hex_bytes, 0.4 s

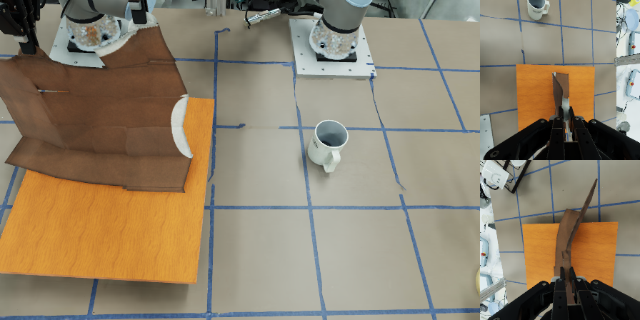R -332 449 467, -2 95 -32, 4 32 95, 11. L -137 390 486, 4 94 -35, -4 -34 -94, 11. Camera 799, 6 87 49, 100 -7 0

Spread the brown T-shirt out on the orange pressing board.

7C27628297CB7F5803FEE83D8D58348197EB7F8FF7
